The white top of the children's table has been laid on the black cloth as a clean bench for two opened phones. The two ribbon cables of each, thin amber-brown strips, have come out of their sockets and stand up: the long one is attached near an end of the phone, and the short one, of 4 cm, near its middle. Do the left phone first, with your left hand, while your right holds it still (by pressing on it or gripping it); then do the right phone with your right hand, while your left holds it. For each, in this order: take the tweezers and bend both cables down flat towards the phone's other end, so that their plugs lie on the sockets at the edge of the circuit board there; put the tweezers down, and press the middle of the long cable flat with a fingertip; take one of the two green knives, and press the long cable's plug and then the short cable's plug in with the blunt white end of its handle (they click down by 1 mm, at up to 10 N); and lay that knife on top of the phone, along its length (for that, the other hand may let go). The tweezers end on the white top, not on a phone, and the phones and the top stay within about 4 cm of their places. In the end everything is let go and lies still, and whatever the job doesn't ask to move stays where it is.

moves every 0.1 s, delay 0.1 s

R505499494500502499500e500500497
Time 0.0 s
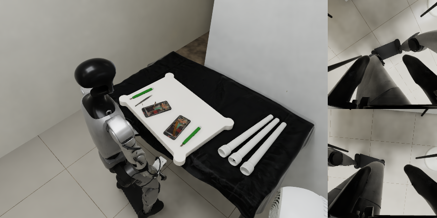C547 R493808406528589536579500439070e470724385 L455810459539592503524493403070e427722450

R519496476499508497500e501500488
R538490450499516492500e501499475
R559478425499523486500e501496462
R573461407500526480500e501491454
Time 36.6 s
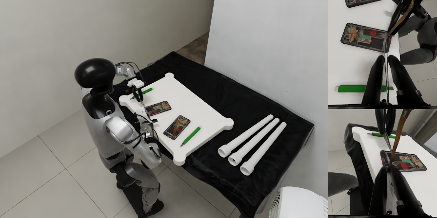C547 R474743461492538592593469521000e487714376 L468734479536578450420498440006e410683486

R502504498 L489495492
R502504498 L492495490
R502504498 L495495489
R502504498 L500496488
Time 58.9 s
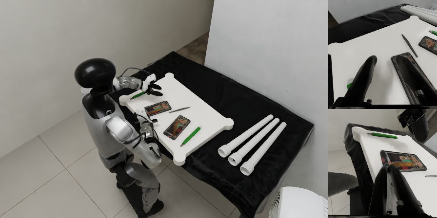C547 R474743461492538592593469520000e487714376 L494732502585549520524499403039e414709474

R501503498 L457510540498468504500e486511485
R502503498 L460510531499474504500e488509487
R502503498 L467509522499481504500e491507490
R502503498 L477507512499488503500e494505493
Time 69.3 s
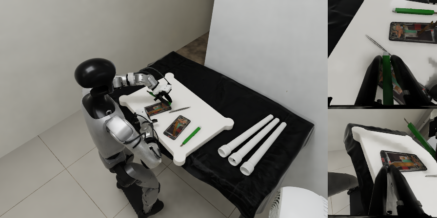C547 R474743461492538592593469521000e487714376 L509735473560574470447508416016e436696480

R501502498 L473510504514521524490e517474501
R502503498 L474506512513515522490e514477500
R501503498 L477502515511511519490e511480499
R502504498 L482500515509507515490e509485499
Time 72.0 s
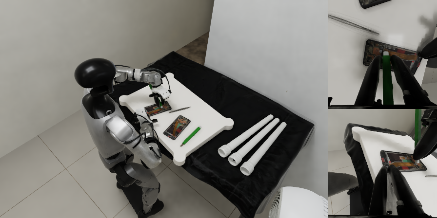C547 R474743461492538592593469521000e487714376 L496740475517596476422499438016e444685480

R502504498 L498511500
R501503498 L498511500
R501503498 L499510500
R501503498 L498511499
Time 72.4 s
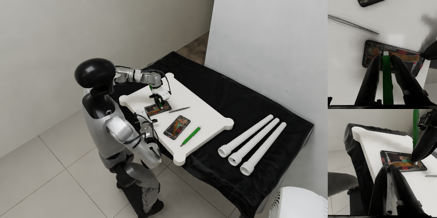C547 R474743461492538592593469520000e487714376 L497742475517595476421499438016e444686480

R501504498 L498510498
R501503498 L498509498
R501503498 L497507499
R501503498 L497504499
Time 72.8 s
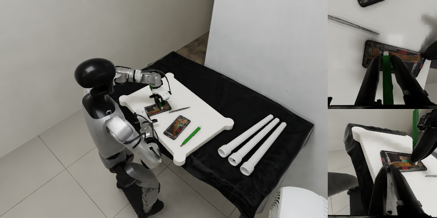C547 R474743461492538592593469520000e487714376 L497742475517595475421499439016e444686480

R502504498 L497499498
R502504498 L497495500
R501503498 L496491503
R501502498 L496489506
R501503498 L495489509
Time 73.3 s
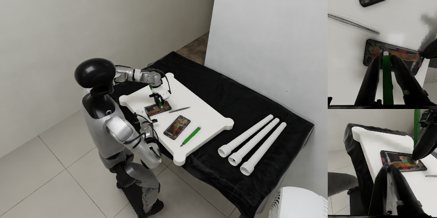C547 R474743461492538592593469520000e487714376 L496740476517596477421499438016e444685481

R502504498 L495490510
R502503498 L495489510
R501503498 L495489510
R501503498 L496491509
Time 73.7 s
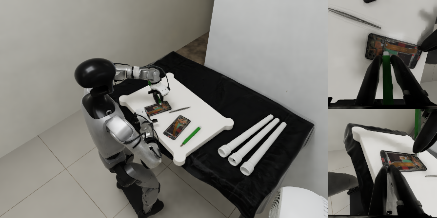C547 R474743461492538592593469520000e487714376 L494736480517596477422499438016e442683482

R502503498 L497493506
R501503498 L499496503
R501503498 L500497502
R501503498 L501498501
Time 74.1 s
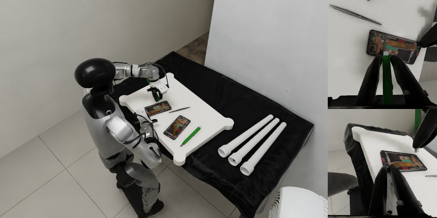C547 R474743461492538592593469520000e487714376 L493735482516596477421499438016e441682483

R501503498 L501498500
R501503498
R501503498
R501503498
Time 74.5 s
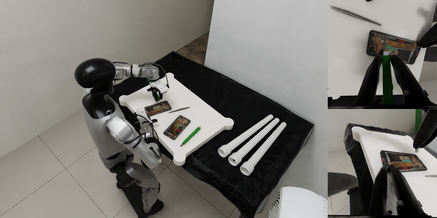C547 R474743461492538592593469520000e487714376 L494735482517596477421499439016e441682483

R501504498
R502504498
R501504498
R501503498
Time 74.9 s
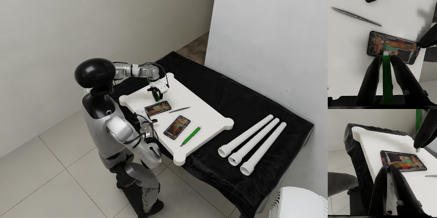C547 R474743461492538592593469520000e487714376 L494734481517596476421499439016e441682483

R501503498
R501503498
R501503498 L499502501
R501503498 L499504501
R501503498 L499509501
R501503498 L498513501
R501503498 L499515500
R501503498 L499515500
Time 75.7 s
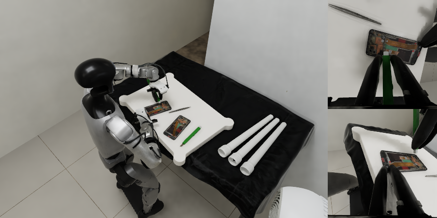C547 R474743461492538592593469520000e487714376 L493737482517595476421499438016e441683482

R501503498 L499514500
R501503498 L498513500
R502503498 L498512500
R502504498 L498512500
